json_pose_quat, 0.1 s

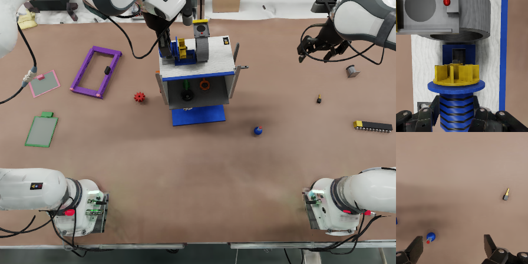R 444 -388 333, 0 0 -100, 1 -100 0, 83. L 437 123 399, 3 -7 -100, -99 -13 -2, 44. Camera -51 23 935, 35 0 -94, 0 -100 -1
{"right": {"position": [0.444, -0.388, 0.333], "rotation": [0.001, 1.000, 0.003, -0.002], "gripper": 0.083}, "left": {"position": [0.437, 0.123, 0.399], "rotation": [0.016, 0.750, -0.661, 0.035], "gripper": 0.044}}

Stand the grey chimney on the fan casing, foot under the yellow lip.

{"right": {"rotation": [0.000, 1.000, 0.004, -0.002]}, "left": {"position": [0.438, 0.112, 0.401], "rotation": [0.020, 0.747, -0.663, 0.038], "gripper": 0.004}}
